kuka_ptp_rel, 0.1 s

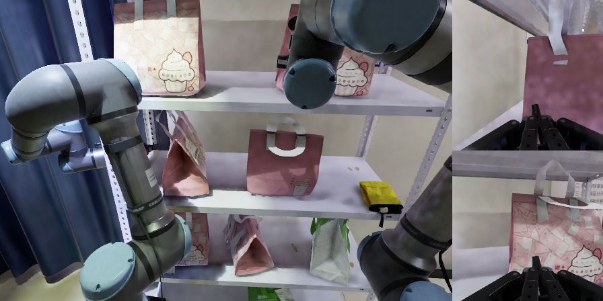R joints 8 -75 -84 -195 13 174, 361 -74 864, 100 -8 -2, -8 -100 -1, 0. L joints -33 -111 -103 -146 24 180, 518 431 497, 55 -84 0, -84 -55 0, 0. Camera -349 10 966, 87 14 -47, 16 -99 0

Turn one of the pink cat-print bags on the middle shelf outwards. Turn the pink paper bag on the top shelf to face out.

R: PTP_REL {A1 0.06, A2 -0.10, A3 0.00, A4 -0.50, A5 -0.11, A6 0.58}
R: GRIP(0.1)
L: GRIP(0.0)
